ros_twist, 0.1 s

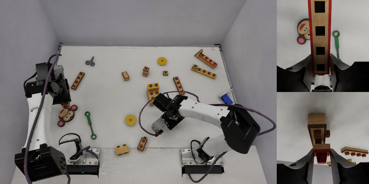R 202 -197 67, 16 -14 -98, 77 63 4, 31. L 222 359 196, 43 9 -90, 23 -97 1, 32. Camera -167 21 965, 49 -1 -87, 0 -100 1

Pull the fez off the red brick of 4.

right_twist: {linear: {x: 0.000, y: 0.000, z: 0.000}, angular: {x: -0.01, y: -0.05, z: -0.03}}
right_gripper: {position: 0.000}
left_twist: {linear: {x: 0.000, y: 0.000, z: 0.000}, angular: {x: 0.00, y: 0.00, z: 0.00}}
left_gripper: {position: 0.000}
